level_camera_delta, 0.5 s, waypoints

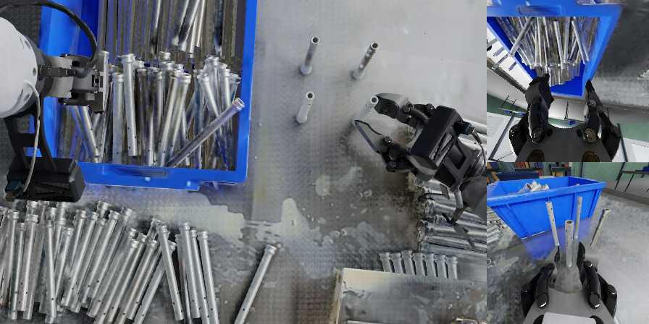R 164 898 207, -83 12 55, 55 0 83, 33. L -188 743 205, 15 97 20, -99 14 6, 60. Camera 968, 0 99 16, 100 0 0

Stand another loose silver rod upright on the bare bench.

R522484460506489490487 L500500500499501500501
